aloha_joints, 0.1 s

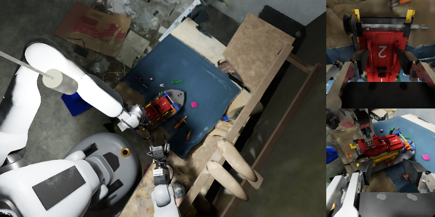R joints 49 47 -131 116 73 23 10, 430 -54 172, 43 71 -55, 89 -45 12, 59. L joints -44 -69 106 -104 12 -8 46, 436 87 93, 16 1 -99, 1 100 1, 55. Camera 463 -40 1087, 8 11 -99, 81 -59 0
[-0.762, -1.203, 1.846, -1.815, 0.205, -0.147, 0.800, 0.56, 0.853, 0.816, -2.281, 2.020, 1.278, 0.393, 0.180, 0.60]

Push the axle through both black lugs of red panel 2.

[-0.762, -1.203, 1.846, -1.815, 0.205, -0.147, 0.800, 0.14, 0.779, 0.803, -2.254, 2.026, 1.355, 0.407, 0.235, 0.61]
